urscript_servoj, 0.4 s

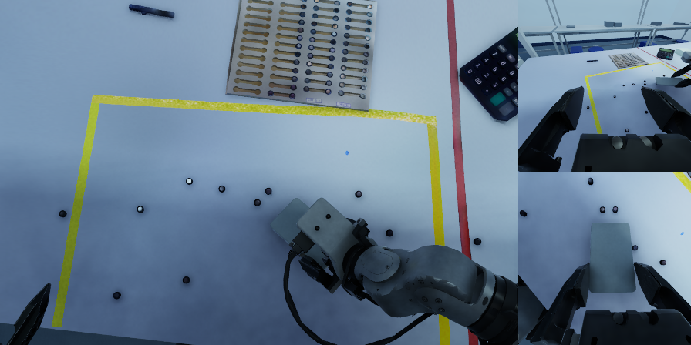R joints -42 -58 48 -31 86 58 -28, 221 -80 53, 31 36 -88, 75 -67 -1, 62. L joints 16 18 77 -41 -22 47 -81, 160 280 193, 90 -36 -25, -36 -93 3, 80. Camera 159 2 691, 25 1 -97, 3 -100 -1
servoj([-0.7414, -1.0156, 0.8292, -0.5422, 1.5024, 1.0074, -0.4804]) # right
rq_move(57) # right
servoj([0.2858, 0.3221, 1.3381, -0.7103, -0.3874, 0.8142, -1.4114]) # left
rq_move(0) # left

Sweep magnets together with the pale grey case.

servoj([-0.7413, -1.0444, 0.8180, -0.5509, 1.4756, 1.0035, -0.4282]) # right
rq_move(188) # right
